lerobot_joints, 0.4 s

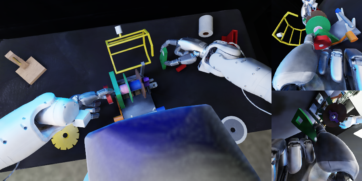R joints 64 -50 3 74 -72 -3 23, 486 -128 97, -10 77 -62, -99 -10 3, 41, tips -50 -70 202, -49 -123 203, -26 -75 100, -5 -78 94, 13 -85 83. L joints 70 -71 -4 119 8 -26 -36, 344 114 126, 12 -95 -30, -6 30 -95, 69, tips -52 59 199, -54 142 200, -25 76 99, -4 79 94, 15 84 84. Camera 175 37 814, 25 -3 -97, -13 -99 0
{"right_j1.pos": 63.6, "right_j2.pos": -49.8, "right_j3.pos": 2.8, "right_j4.pos": 73.9, "right_j5.pos": -71.6, "right_j6.pos": -2.7, "right_j7.pos": 22.9, "right_grip.pos": 42, "right_thumb_x.pos": -49.8, "right_thumb_y.pos": -69.7, "right_thumb_z.pos": 202.5, "right_index_x.pos": -48.7, "right_index_y.pos": -123.0, "right_index_z.pos": 202.8, "right_middle_x.pos": -25.7, "right_middle_y.pos": -75.4, "right_middle_z.pos": 100.1, "right_ring_x.pos": -4.7, "right_ring_y.pos": -78.0, "right_ring_z.pos": 93.7, "right_little_x.pos": 13.4, "right_little_y.pos": -84.8, "right_little_z.pos": 83.3, "left_j1.pos": 69.7, "left_j2.pos": -71.5, "left_j3.pos": -3.7, "left_j4.pos": 118.5, "left_j5.pos": 7.6, "left_j6.pos": -26.5, "left_j7.pos": -36.5, "left_grip.pos": 72, "left_thumb_x.pos": -52.0, "left_thumb_y.pos": 58.7, "left_thumb_z.pos": 199.2, "left_index_x.pos": -54.0, "left_index_y.pos": 141.9, "left_index_z.pos": 199.8, "left_middle_x.pos": -24.6, "left_middle_y.pos": 76.4, "left_middle_z.pos": 99.2, "left_ring_x.pos": -4.3, "left_ring_y.pos": 78.5, "left_ring_z.pos": 94.1, "left_little_x.pos": 14.8, "left_little_y.pos": 84.1, "left_little_z.pos": 84.0}

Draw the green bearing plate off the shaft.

{"right_j1.pos": 60.6, "right_j2.pos": -40.1, "right_j3.pos": 4.6, "right_j4.pos": 60.5, "right_j5.pos": -68.4, "right_j6.pos": -7.3, "right_j7.pos": 25.6, "right_grip.pos": 0, "right_thumb_x.pos": -49.8, "right_thumb_y.pos": -69.7, "right_thumb_z.pos": 202.5, "right_index_x.pos": -48.7, "right_index_y.pos": -123.0, "right_index_z.pos": 202.8, "right_middle_x.pos": -25.7, "right_middle_y.pos": -75.4, "right_middle_z.pos": 100.1, "right_ring_x.pos": -4.7, "right_ring_y.pos": -78.0, "right_ring_z.pos": 93.7, "right_little_x.pos": 13.4, "right_little_y.pos": -84.8, "right_little_z.pos": 83.3, "left_j1.pos": 69.7, "left_j2.pos": -71.5, "left_j3.pos": -3.7, "left_j4.pos": 118.5, "left_j5.pos": 7.6, "left_j6.pos": -26.5, "left_j7.pos": -36.5, "left_grip.pos": 60, "left_thumb_x.pos": -52.0, "left_thumb_y.pos": 58.7, "left_thumb_z.pos": 199.2, "left_index_x.pos": -54.1, "left_index_y.pos": 142.1, "left_index_z.pos": 199.8, "left_middle_x.pos": -24.6, "left_middle_y.pos": 76.4, "left_middle_z.pos": 99.2, "left_ring_x.pos": -4.3, "left_ring_y.pos": 78.5, "left_ring_z.pos": 94.1, "left_little_x.pos": 14.8, "left_little_y.pos": 84.1, "left_little_z.pos": 83.9}
